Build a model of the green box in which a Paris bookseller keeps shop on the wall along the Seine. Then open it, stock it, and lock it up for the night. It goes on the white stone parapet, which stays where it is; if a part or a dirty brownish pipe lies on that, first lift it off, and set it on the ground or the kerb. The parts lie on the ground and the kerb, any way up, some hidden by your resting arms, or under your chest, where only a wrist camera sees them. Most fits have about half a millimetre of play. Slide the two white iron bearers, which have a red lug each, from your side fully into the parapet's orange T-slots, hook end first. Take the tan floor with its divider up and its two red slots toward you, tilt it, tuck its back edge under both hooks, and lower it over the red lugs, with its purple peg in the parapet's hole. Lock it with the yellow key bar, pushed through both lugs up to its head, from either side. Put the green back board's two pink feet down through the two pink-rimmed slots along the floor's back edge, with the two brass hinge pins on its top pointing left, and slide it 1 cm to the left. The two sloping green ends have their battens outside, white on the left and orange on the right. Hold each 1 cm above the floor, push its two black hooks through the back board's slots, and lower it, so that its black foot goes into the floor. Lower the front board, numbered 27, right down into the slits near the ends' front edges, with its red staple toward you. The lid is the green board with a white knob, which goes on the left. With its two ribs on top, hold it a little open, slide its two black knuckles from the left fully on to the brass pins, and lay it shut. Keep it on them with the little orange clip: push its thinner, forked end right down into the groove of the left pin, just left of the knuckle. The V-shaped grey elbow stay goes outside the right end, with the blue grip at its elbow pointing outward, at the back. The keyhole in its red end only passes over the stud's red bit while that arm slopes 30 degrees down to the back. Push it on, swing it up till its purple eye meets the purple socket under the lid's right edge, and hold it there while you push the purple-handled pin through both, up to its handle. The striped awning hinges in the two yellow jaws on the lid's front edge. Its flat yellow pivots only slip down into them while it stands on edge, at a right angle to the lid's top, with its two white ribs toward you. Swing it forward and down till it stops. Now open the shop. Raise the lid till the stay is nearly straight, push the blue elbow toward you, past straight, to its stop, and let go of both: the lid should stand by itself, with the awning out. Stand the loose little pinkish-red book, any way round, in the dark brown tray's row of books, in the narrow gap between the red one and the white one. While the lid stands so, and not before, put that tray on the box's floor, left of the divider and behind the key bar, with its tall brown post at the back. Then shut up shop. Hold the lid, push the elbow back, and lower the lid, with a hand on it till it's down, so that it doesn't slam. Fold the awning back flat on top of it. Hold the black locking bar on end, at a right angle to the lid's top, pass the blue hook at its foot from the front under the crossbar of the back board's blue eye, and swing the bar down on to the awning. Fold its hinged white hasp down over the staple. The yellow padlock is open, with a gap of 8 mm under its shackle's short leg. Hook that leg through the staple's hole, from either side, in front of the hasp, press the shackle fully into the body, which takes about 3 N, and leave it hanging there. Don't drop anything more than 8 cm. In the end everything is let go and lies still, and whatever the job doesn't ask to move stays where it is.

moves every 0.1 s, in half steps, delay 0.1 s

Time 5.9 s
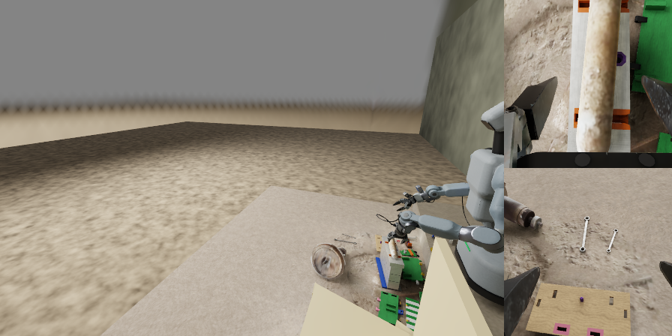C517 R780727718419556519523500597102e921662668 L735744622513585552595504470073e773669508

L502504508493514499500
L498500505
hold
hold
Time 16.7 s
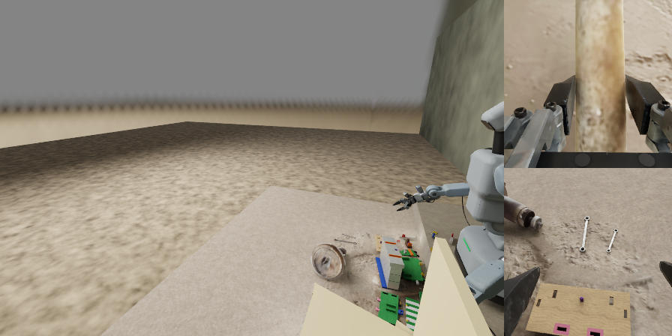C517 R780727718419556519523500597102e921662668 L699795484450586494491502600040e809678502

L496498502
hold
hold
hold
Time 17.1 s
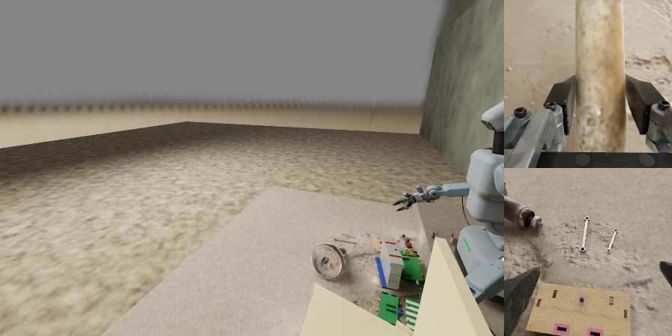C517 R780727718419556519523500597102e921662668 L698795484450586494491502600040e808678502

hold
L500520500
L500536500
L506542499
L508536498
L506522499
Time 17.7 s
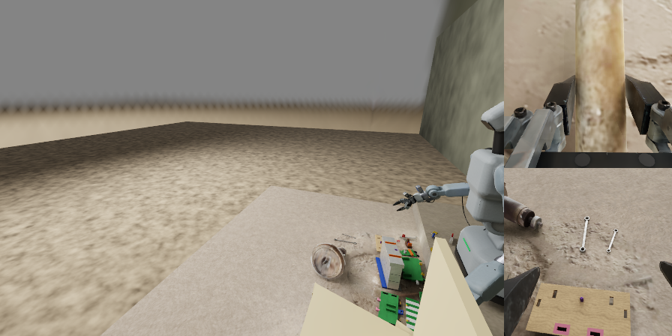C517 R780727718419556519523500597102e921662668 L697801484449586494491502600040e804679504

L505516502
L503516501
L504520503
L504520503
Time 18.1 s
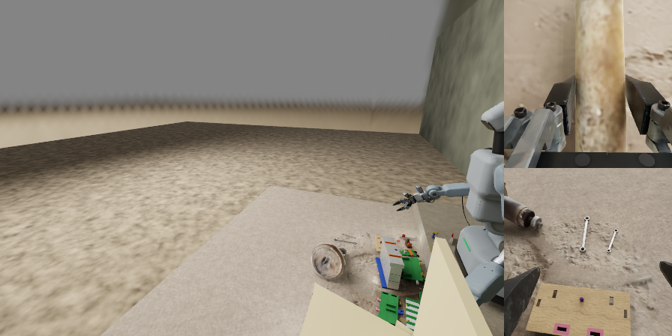C517 R780727718419556519523500597102e921662668 L698804483449586494491502600040e801679506

L503518501
L503518501
L504512500
L504506500
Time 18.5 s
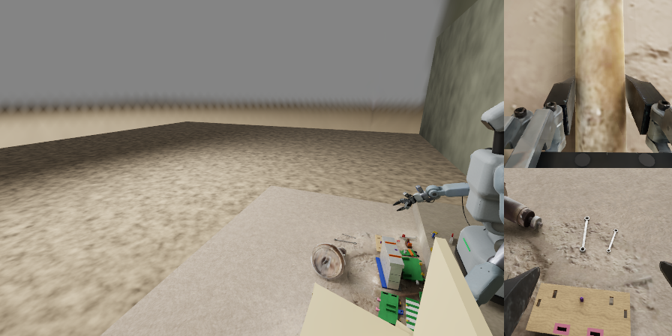C517 R780727718419556519523500597102e921662668 L698807484449586494491502600040e798679507

hold
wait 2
L503506501
L501508502
L503508501
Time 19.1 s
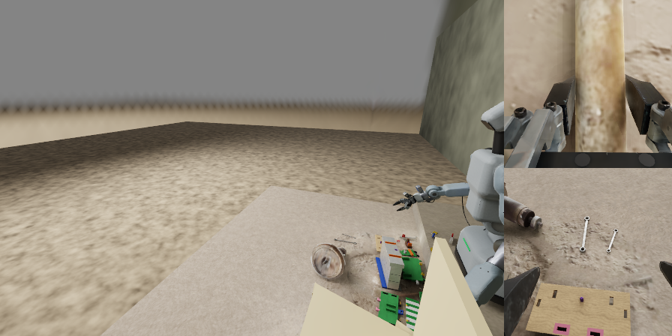C517 R780727718419556519523500597102e921662668 L698808484450586494491502600040e797679508

L500508500
L502510499
L502508499
L504506500
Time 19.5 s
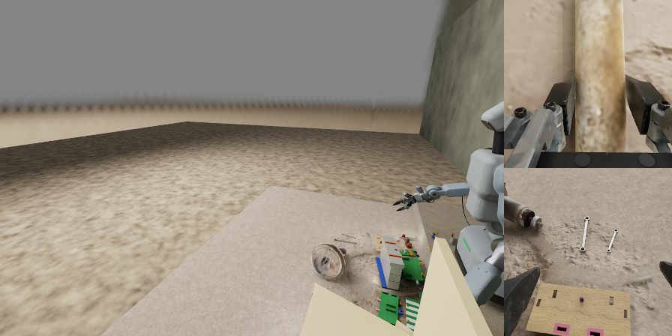C517 R780727718419556519523500597102e921662668 L697809484449586494491502600040e795679509

L507506501
L507506501
L500500500
hold
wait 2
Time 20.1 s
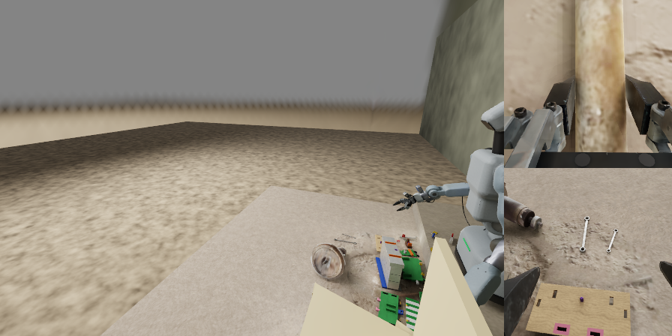C517 R780727718419556519523500597102e921662668 L697809483449586494491502600040e794679509

hold
L500500500500500500522
L500500500501500502522
L502502499501500502519
L504504500500500500506
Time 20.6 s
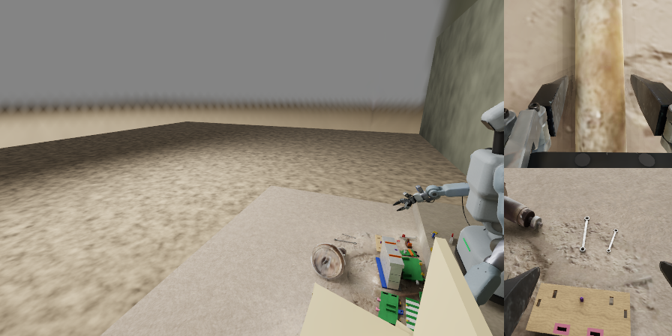C517 R780727718419556519523500597102e921662668 L696808483449586494492502600057e794679509

L506504499
L504504500
L504504500
L507504501
L509504500
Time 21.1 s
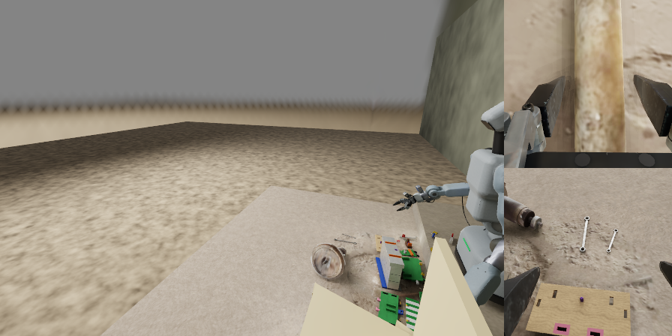C517 R780727718419556519523500597102e921662668 L696808483448585494492502600060e794679509

L506504499
L505504502
L507504501
L506504499
L507504501
L507504501
L506504499
L506504499
L507506501
L507506501
L506504499
L506504499
L507504501
L507504501
L504504500
L504504500
L507504501
L507504501
L506504499
L506504499
L507506501
L507506501
L506504499
R501502502494516501460 L521478501500500500540
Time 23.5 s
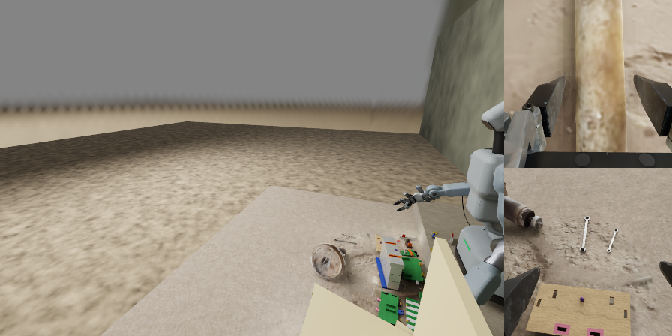C517 R780727718419556519523500597102e921663666 L696808483449586494492502600060e796679508

R504504503490530503460 L535454503500500500540
R502502499488532503460 L542440508500500496530
R501502502488530503471 L539436512499500494511
R499498503491522504484 L520450513
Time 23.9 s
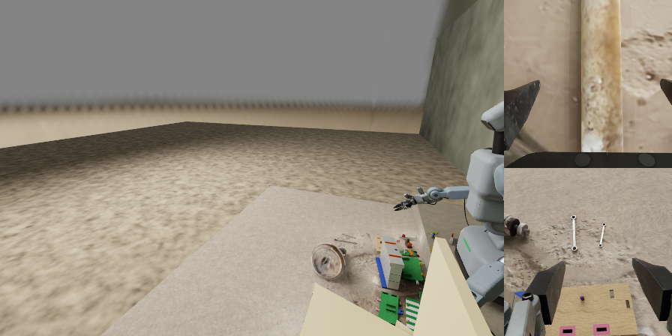C517 R782729719424557531541506591057e919667658 L704800484452587493491503600100e809679503

R499500503493518504493 L529456515498502492500
R504504507493522504500e491512478 L546454517496500482500
R504506505493524504500e489512478 L543442519495500480500
R502504499496512500500 L524460517497502490500e518482473
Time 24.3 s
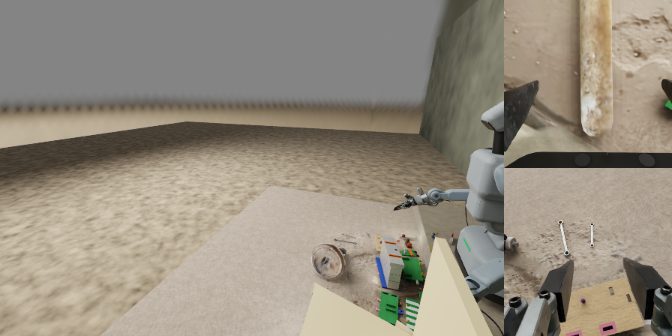C517 R783730720429558540556512582046e917671650 L711791486460591490492507599101e819676498

R499506498494512501500 L526464516497502490500e506460444
R505508506493520504500 L552462515495502480500
R506510504491524504500 L554454525495504480500
R504506505495514503500e496502502 L539472516494506487500
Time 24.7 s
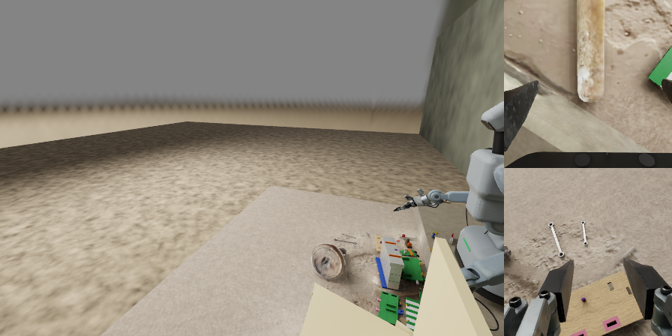C517 R784733720433559545565517574046e914674645 L717781489470595488491509599101e819667487

R503506505495514503500e500498513 L545476520495504485500e475444450
R511514508494520501500 L557468521495502480500e462428441
R509520500491522500500 L553454521493506481500
R504512503494514501500e494504505 L540474518497504488500
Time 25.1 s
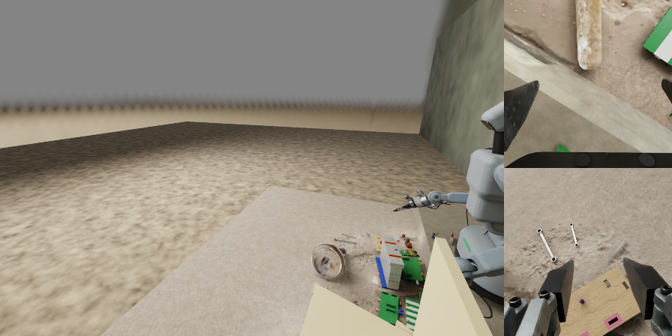C517 R786735722439561551574520564046e912675643 L726774492481597485494514599101e813654475

R504512505495514503500e498500514 L540476518498502487500e474458475
R511516508494518501500 L554466520496500482500e461444470
R511524504491522500500 L553456523493504481500
R506514504494514501500 L539476521497502486500
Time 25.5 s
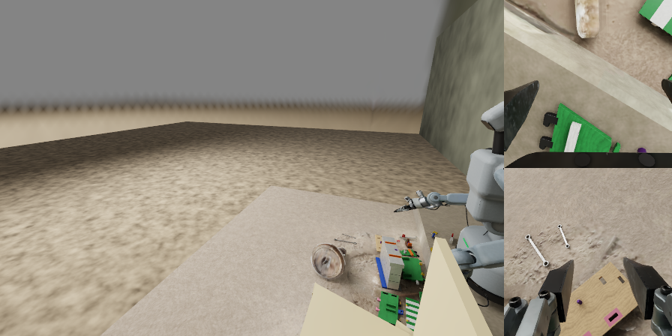C517 R788738723446563556582524552046e910676642 L735767496492598482496518598101e807645469

R507512505495514503500e498500514 L538476519497502486500e464462486
R514516511495520503500e495502518 L550466520495502480500e453452485
R512524507492522502500 L555458526495502480500
R505518502494514501500 L536474520497502488500
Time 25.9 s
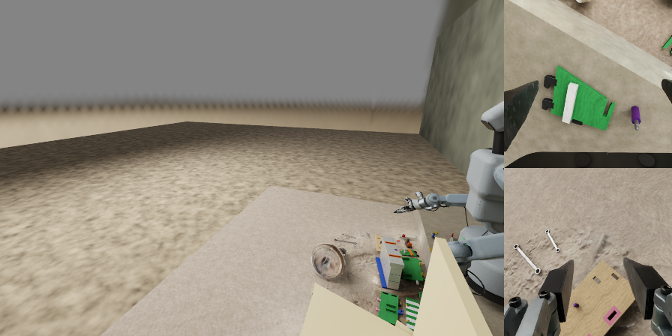C517 R791741724452565560587527540046e908678642 L744761500504598479499521598101e800637467

R507516505494514501500e494504514 L535474521496502487500e458466496
R514520511492520502500e492504520 L550466525494500478500e442460499
R513524509492522502500 L551458526493504477500
R506516504496514500500 L534476519497502486500
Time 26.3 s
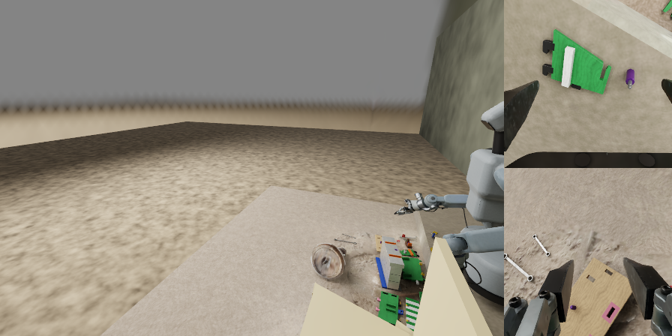C517 R793745726460567562592530527046e905679642 L754754505516595475502525597101e792632466

R510518506494516501500e490504516 L529476524497502486500e465486506
R517524512492524502500e488506521 L544466527493500477500e455492513
R516526510494520501500 L539464530494502478500
R516532510490524503500 L518484518497502490500
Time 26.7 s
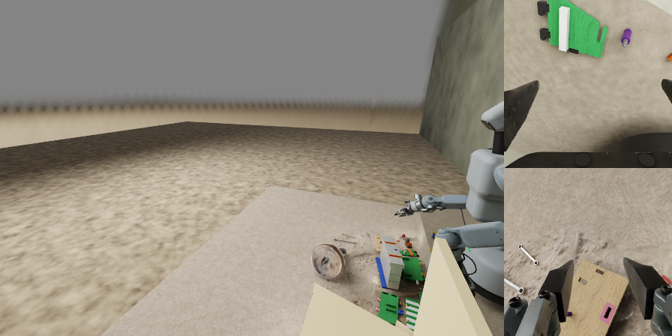C517 R796749727468570564594532512046e902681643 L762747509529591471507528596101e786630468

R525540515487534502500e469514509 L504498507
R527540518487538502500e468514520 L504502500e474476502
R524540517487534502500 L503502501e468468502
R525542515486534503500
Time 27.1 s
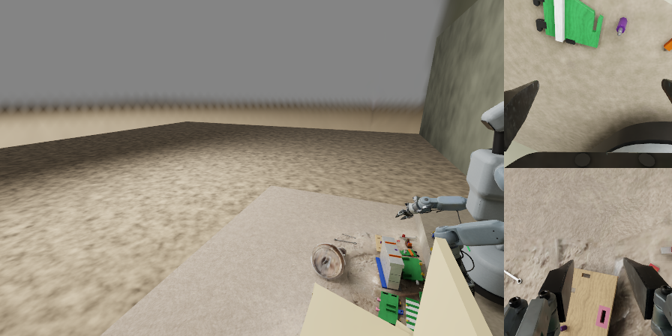C517 R801757730482575564593533486046e896684644 L763746511531590470508528596101e783629469

R528542517486536503500e466510521 L505502502
R528542520488536503500e470508535
R526540521489534501500 Le481480502
R525542515487534502500 Le478478504
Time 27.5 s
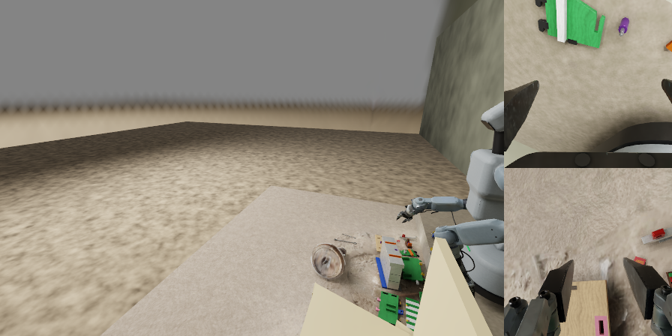C517 R807765733496581559585533460046e888686647 L763746511531590470508528595101e781627469

R526540516486536503500e464506531
R528540517486538503500e469502542
R527534523489534501500
R522536514487534502500
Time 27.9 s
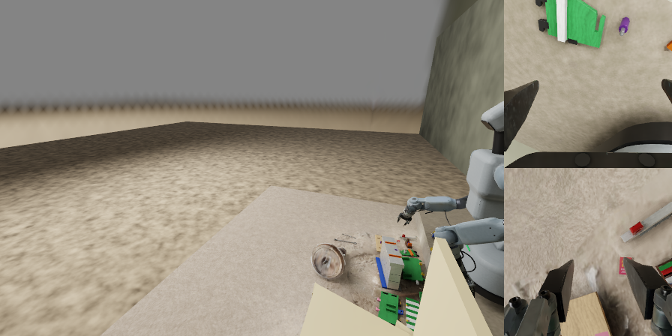C517 R812773736509586550571530436046e880688652 L763746511531590470509529595101e778624470

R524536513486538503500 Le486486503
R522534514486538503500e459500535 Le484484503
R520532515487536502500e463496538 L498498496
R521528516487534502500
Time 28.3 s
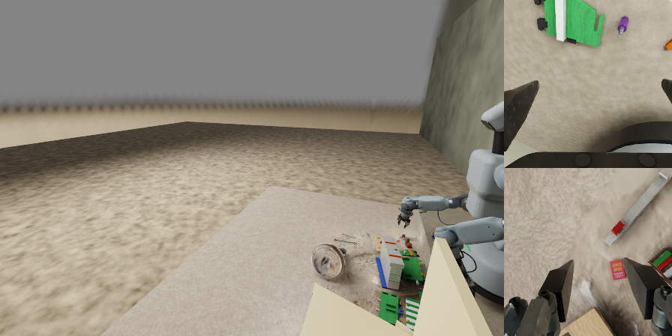C517 R817780738519591537551523417046e871688656 L763746511532590470508528595101e776623470

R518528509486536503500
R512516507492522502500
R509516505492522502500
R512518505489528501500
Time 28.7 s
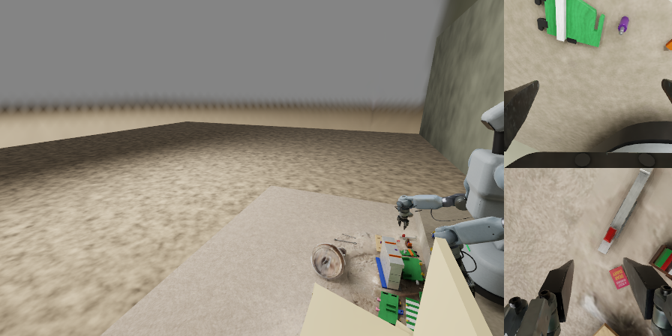C517 R820785740524594526533518407046e864688661 L763746511532590470508529595101e776622470

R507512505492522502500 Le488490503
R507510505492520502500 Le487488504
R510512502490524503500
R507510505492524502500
